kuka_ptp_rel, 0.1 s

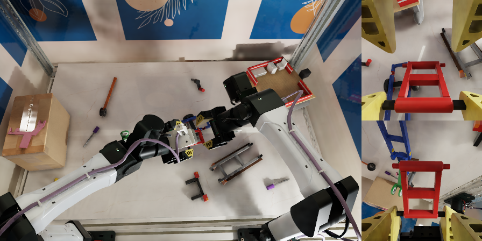R joints 22 93 90 -69 -34 95, 286 -87 225, 3 62 -78, -92 -30 -27, 56. L joints -46 84 61 -11 13 28, 275 -35 206, 40 -73 -55, -92 -30 -27, 67. Camera -37 -10 905, 48 -1 -88, -2 -100 0

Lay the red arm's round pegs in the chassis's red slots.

R: PTP_REL {A1 -0.99, A2 -0.29, A3 1.61, A4 -2.60, A5 -0.26, A6 -1.19}
R: GRIP(55.8)
L: PTP_REL {A1 2.13, A2 0.61, A3 0.67, A4 -0.38, A5 1.47, A6 1.04}
L: GRIP(26.7)
